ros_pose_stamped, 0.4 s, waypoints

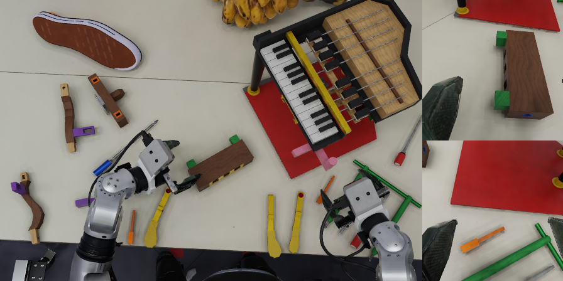R 264 -231 95, 79 26 -56, 43 -89 18, 82. L 322 84 87, 44 -79 -43, -84 -53 10, 82. Camera 87 38 933, 31 0 -95, -2 -100 0
right_pose: {position: {x: 0.2640, y: -0.2308, z: 0.0945}, orientation: {x: -0.850, y: -0.238, z: -0.469, w: 0.022}}
right_gripper: {position: 0.0818}
left_pose: {position: {x: 0.3215, y: 0.0844, z: 0.0867}, orientation: {x: 0.751, y: -0.387, z: 0.447, w: 0.295}}
left_gripper: {position: 0.0818}

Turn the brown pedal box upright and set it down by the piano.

right_pose: {position: {x: 0.2637, y: -0.2310, z: 0.0969}, orientation: {x: -0.850, y: -0.240, z: -0.469, w: 0.023}}
left_pose: {position: {x: 0.3121, y: 0.0636, z: 0.0747}, orientation: {x: 0.772, y: -0.425, z: 0.402, w: 0.247}}
